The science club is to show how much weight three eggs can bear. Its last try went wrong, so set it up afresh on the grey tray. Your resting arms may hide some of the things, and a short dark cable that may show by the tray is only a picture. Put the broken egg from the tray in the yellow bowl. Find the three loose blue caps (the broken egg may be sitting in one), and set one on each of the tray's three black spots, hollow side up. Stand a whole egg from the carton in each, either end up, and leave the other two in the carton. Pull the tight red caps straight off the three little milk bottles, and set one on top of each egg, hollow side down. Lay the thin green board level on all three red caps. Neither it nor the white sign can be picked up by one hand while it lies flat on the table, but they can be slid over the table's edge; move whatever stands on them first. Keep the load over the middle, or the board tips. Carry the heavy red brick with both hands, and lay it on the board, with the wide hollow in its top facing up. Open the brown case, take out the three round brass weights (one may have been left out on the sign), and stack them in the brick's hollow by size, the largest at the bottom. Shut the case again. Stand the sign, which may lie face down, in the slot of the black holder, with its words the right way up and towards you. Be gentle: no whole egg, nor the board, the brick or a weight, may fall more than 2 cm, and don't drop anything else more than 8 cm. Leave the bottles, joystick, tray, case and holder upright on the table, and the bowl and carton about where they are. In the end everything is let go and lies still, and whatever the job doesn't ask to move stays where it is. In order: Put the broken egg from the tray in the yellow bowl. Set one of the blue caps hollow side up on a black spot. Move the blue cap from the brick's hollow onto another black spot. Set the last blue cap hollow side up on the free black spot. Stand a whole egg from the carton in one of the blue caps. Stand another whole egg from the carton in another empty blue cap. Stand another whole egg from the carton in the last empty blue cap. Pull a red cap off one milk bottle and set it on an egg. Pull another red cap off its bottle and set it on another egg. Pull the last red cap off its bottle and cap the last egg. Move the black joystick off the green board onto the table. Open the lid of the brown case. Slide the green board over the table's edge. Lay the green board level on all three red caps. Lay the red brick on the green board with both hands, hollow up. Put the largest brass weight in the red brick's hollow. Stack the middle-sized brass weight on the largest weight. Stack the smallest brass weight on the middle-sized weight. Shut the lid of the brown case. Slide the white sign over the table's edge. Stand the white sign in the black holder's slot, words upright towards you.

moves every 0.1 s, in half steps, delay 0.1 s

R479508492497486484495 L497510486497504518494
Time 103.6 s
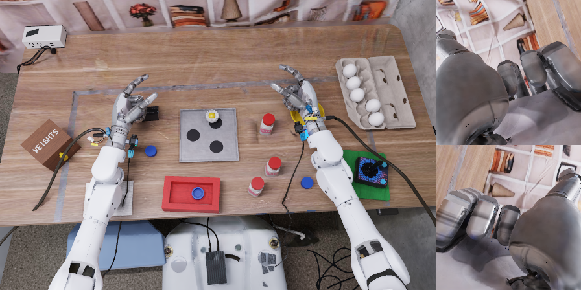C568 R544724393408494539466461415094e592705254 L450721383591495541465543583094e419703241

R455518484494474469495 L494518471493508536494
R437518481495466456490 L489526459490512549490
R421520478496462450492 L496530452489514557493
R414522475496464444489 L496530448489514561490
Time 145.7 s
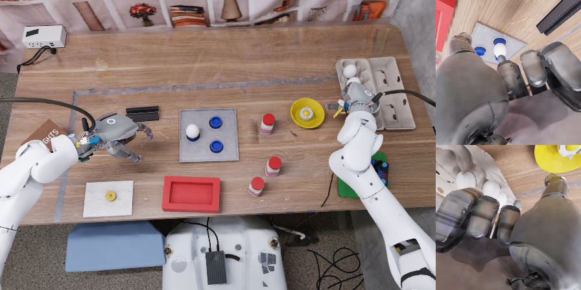C568 R597733379487596525421505439054e608694254 L446724335516599495526500597053e387673228

R637518517503532508500
R635522519505532508500
R609520517506528506500
R585516513504522506500
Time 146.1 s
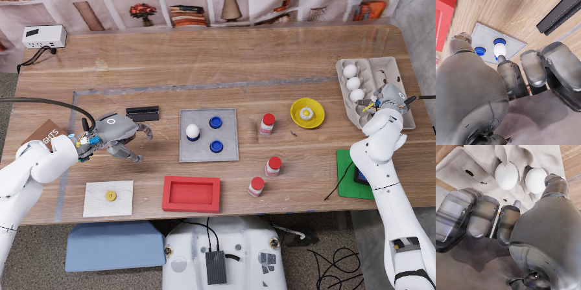C568 R625738383488594531408502460054e606696255 L446724335516599495526500597053e387673228

R543506509502510504500
R516498505
R500496504
R498498504
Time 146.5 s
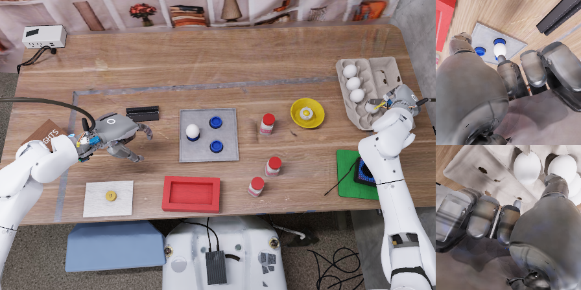C568 R631739383488594532407501464054e604696256 L446724335516599495526500597053e387673228

R498498504
R498498504
R498498504
R498498502
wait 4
R496528500
R496560496
R497574492
R503564492
R504534496498502500475
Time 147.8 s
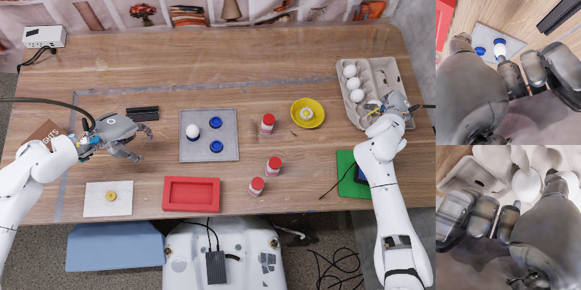C568 R629748384488594533407501464054e601699256 L446724335516599495526500597053e387673228

R504516496498502500475
R502504498500500500490
R502504498500500500494
R502504498500500500494
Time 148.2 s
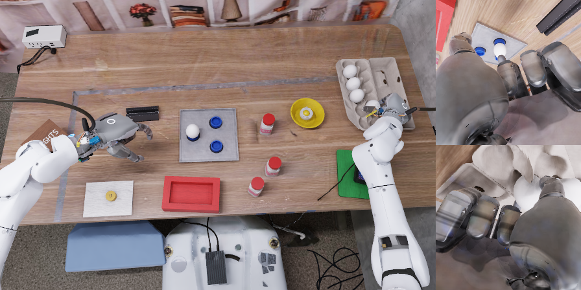C568 R630751383488594532407501464040e600699256 L446724335516599495526500597053e387673228

R500504498500500500494
R500504498498500500504
hold
hold
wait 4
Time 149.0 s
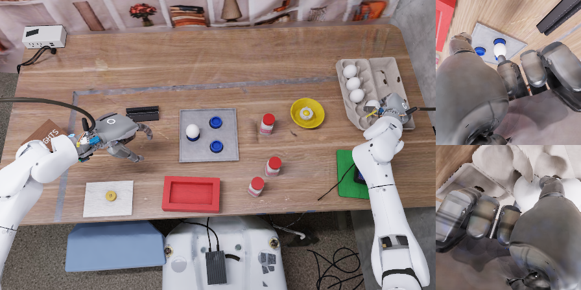C568 R630751383488594532407501464040e600699256 L446724335516599495526500597053e387673228

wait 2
R500468500
R500436502
R467410507504492498500
R431402509506484498500
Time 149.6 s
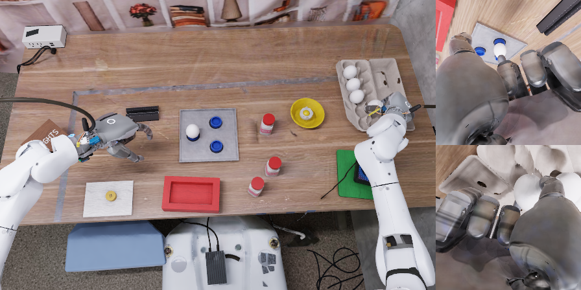C568 R629745382487595530407499464040e603697256 L446724335516599495526500597053e387673228

R404422502504480500500
R398438498502478498500
R380456495502474498500
R366464494504472498500
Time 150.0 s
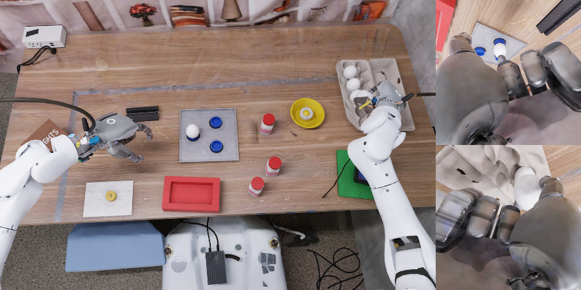C568 R609731382483594529413500450040e606695255 L446724335516599495526500597053e387673228

R350478490502468500500
R344486490502468500500
R348488492504468500500e477514508
R350488492504468500500
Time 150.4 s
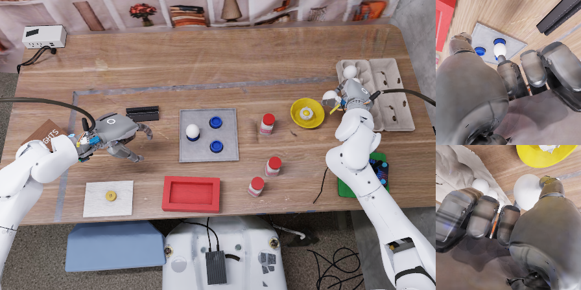C568 R584730379478594525424500435040e605696256 L446724335516599495526500597053e387673228

R352490490502470500500
R352488492502470500500
R352488494502470500500
R352488492504468500500
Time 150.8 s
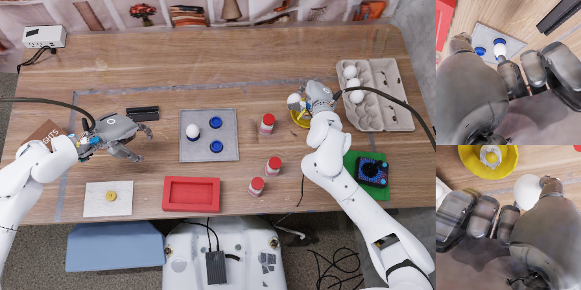C568 R556730377474594520438499422040e600698259 L446724335516599495526500597053e387673228

R354492493504468500500e454514524
R358498493504470500500e450516524
R364516491502472502500
R372526494502474500500
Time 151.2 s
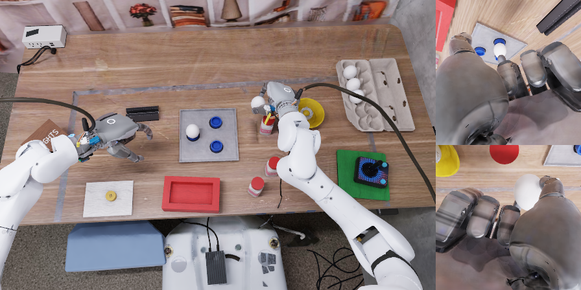C568 R528731375470594515456500410040e592700264 L446724335516599495526500597054e387673228

R378542494502476500500
R384552495502476500500
R410552495502480500500
R432544499502486500500
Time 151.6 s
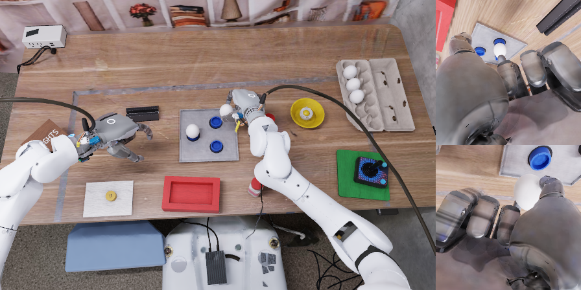C568 R505741373467594509471500404040e582702266 L446724335516599495526500597054e387673228

R466520503502494500500
R486500503
R497488508
R497488508
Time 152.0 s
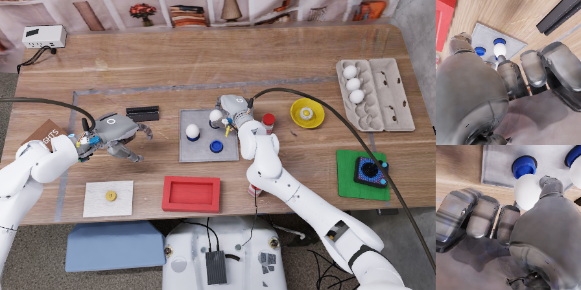C568 R499746372467594508475499403040e578703267 L446724335516599495526500597054e387673228

R497488508
R497488508
R498488506
R496488506
R496488506
R496488506
R498488506
R498488506
R498488506
R498490506
R495508508
R495528510
R498534506
R502528502
R500510504502500500519
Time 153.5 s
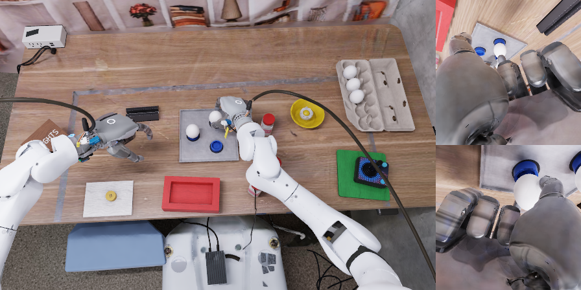C568 R498751373467594508476500403040e577704266 L446724335516599495526500597054e387673228

R500500502502500500519
R498498502500500500511
R498496502
R498496502
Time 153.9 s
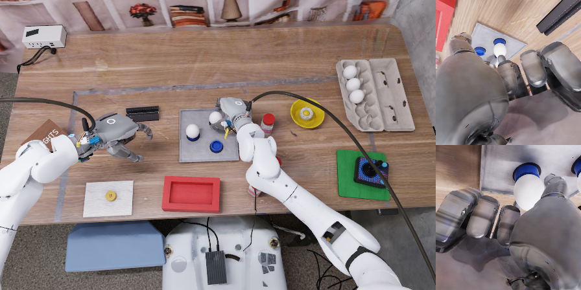C568 R498752374467594508476500403053e577704266 L446724335516599495526500597054e387673228

R500494502
R500494502
R500494502
R500494502
R500494502
R500496502
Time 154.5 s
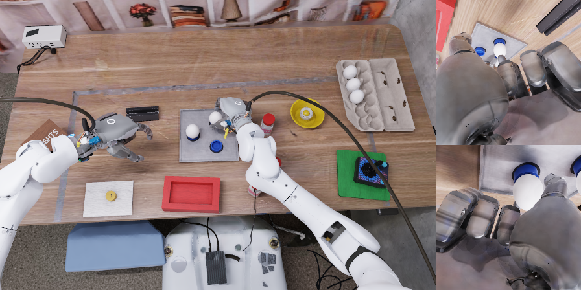C568 R498752373467594508476500403053e577704266 L446724335516599495526500597054e387673228

hold
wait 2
R502468506
R503436508
R538428525504504498500
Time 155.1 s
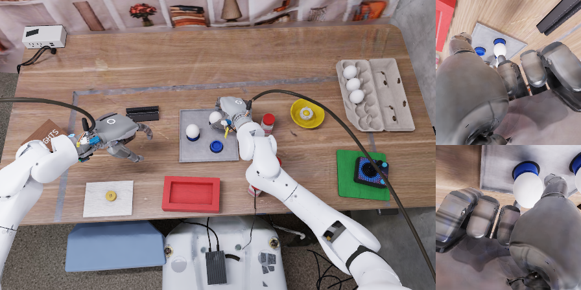C568 R498749374467594508475499403053e578703267 L446724335516599495526500597054e387673228

R573442536504508496500
R601464542502512494500
R601470542502512496500
R619480547504514494500
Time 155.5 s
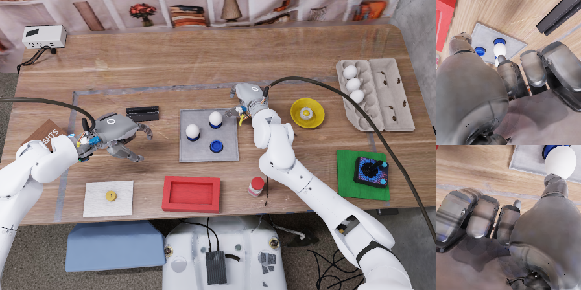C568 R513739380471595511470502405053e585700269 L446724335516599495526500597054e387673228

R636484553505516492500
R644494553503518492500
R640500553503516492500
R634502551503516492500
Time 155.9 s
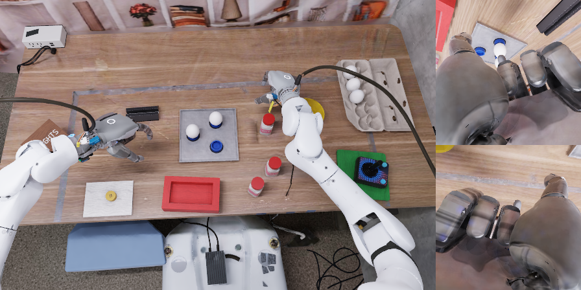C568 R542737391477596517459506409053e594696269 L446724335516599495526500597054e387673228

R634502551503516492500
R632500550502516494500
R634498553502516494500
R636498553503516492500
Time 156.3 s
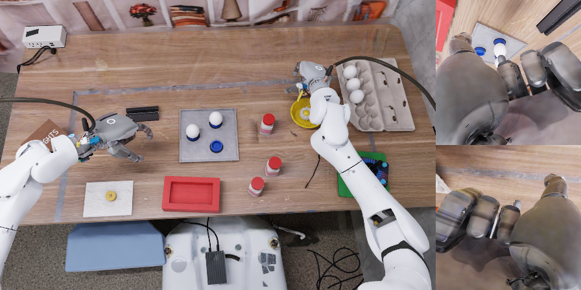C568 R564737400483597520451509413053e598692270 L446724335516599495526500597054e387673228

R638498553503516492500
R638498553503516492500
R640498551503516492500
R634498551503516492500
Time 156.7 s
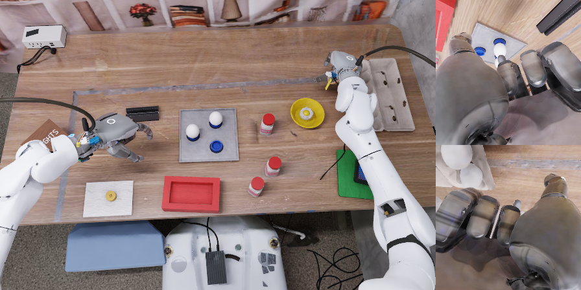C568 R590737410490597523443513419053e600687274 L446724335516599495526500597054e387673228

R631498548503516492500
R601498538502512494500
R576500530500508496500
R539502517
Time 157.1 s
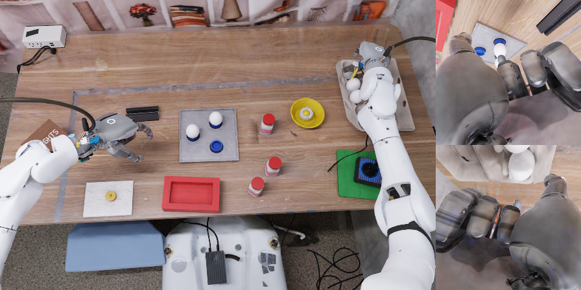C568 R613737418497597525437518425053e599681281 L446724335516599495526500597054e387673228

R513500507
R496500502
R494502500
R496502500
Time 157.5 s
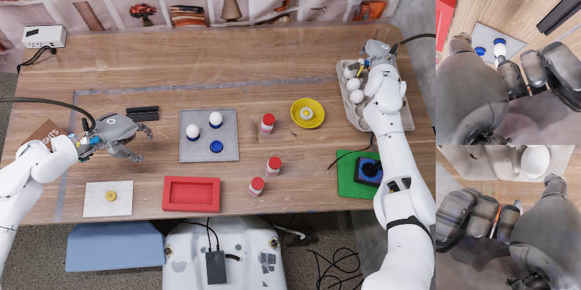C568 R617737420498597525436518425053e598678284 L446724335516599495526500597054e387673228

R498504500
R498504500
hold
R496502500
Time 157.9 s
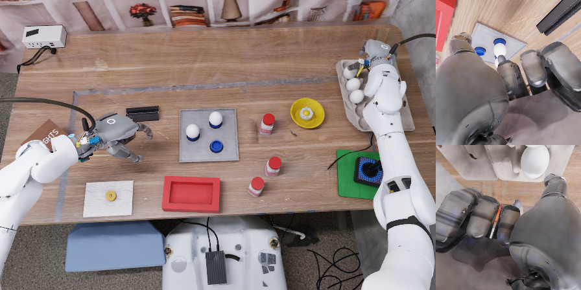C568 R617737419498597525436518425053e597679284 L446724335516599495526500597054e387673228

R496502500
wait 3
R498532494
R499562488
R501578484
R505568488
R504536496500502500476
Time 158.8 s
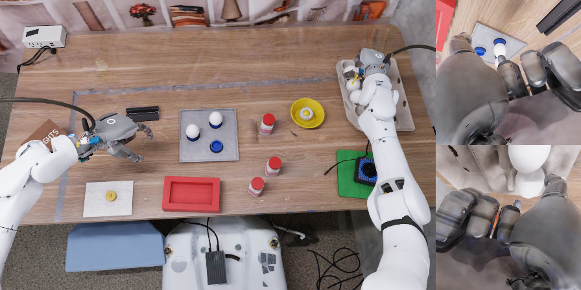C568 R616747418498597525436518425053e595680284 L446724335516599495526500597054e387673228

R504510500500502500476
R504502500500500500490
R502502500500500500495
R502502498500500500495
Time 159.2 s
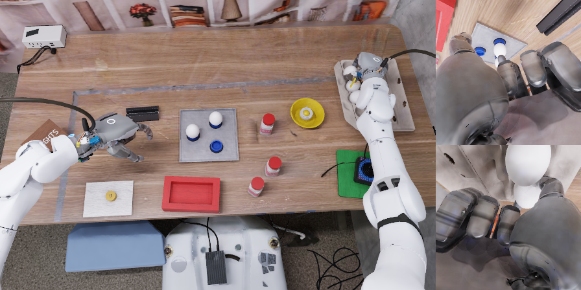C568 R616750418498597525436518425039e593680286 L446724335516599495526500597054e387673228

R502502498498502500495
R502502498498502500505
hold
hold
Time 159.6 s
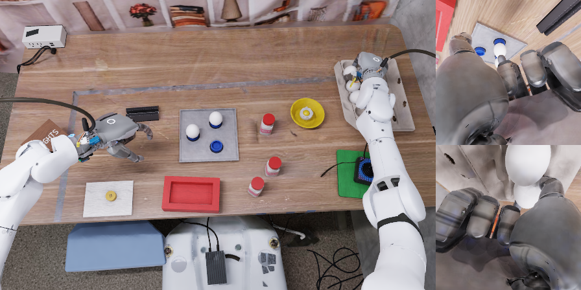C568 R616750418498597525436518425039e593680286 L446724335516599495526500597054e387673228

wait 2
R504480502
R504458504
R484424497502496500500
R463404487504494500500
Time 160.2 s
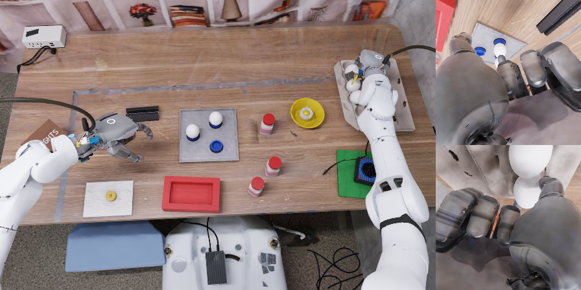C568 R617745417498597523436517425039e596680284 L446724335516599495526500597054e387673228

R428412470506490500500
R405428456504486502500
R386454441502484502500
R383462435504484500500
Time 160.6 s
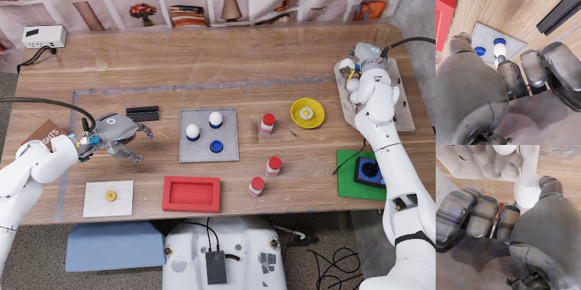C568 R601729409496597524441517421039e605684273 L446724335516599495526500597054e387673228

R363478425504482500500
R356488419504480502500
R354496418502480502500
R364500421500480502500
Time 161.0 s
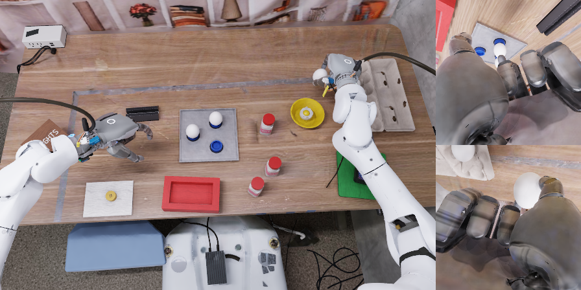C568 R578726396493596526449518416039e607689265 L446724335516599495526500597054e387673228

R364500423502480502500
R364500423502482502500
R362502421502482502500e486516495
R362502423502482502500e482514501
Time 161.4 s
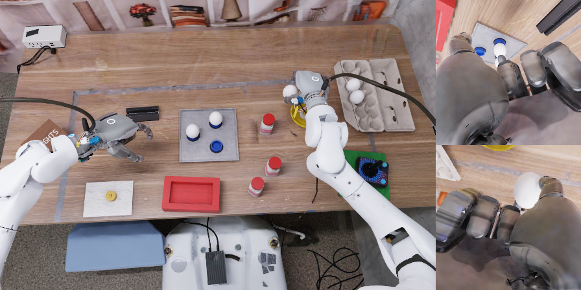C568 R553726381489596526459519411039e605693261 L446724335516599495526500597054e387673228

R363502425502480502500
R363506425500480502500
R369522426500482502500
R373536428502482502500
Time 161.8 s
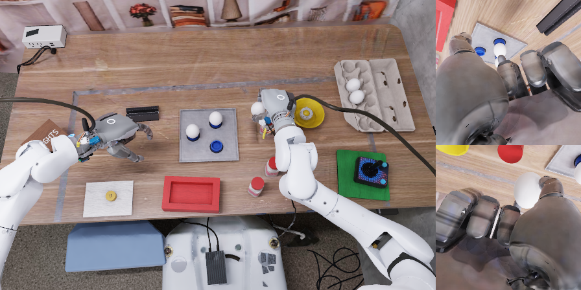C568 R527728367486596525469520407039e599697261 L446724335516599495526500597054e387673228

R381556431500484502500
R391572433500486500500
R416572445498488500500e449540462
R435566457498490500500e459534461
